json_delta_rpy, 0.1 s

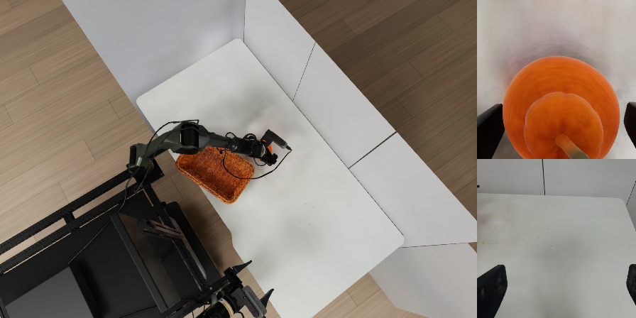R 114 -301 294, 90 2 -43, 3 -100 1, 100. L 440 81 34, 31 10 -95, 24 -97 -2, 97. Camera 106 -208 1376, 16 23 -96, 81 -59 0

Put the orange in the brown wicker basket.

{"left": {"grip": 0.86}}
